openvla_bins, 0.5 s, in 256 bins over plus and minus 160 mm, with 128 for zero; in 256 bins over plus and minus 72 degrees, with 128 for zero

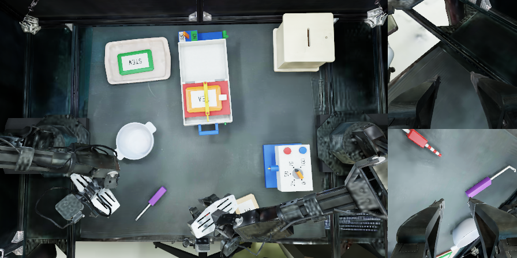R 7 234 781, -48 6 87, -79 40 -46, 31. L -318 231 757, -54 64 54, -73 -68 8, 40. Camera 871, -2 -7 -100

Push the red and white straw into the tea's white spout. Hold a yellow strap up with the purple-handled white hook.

155 149 137 132 163 68 121 197 127 147 128 128 128 163
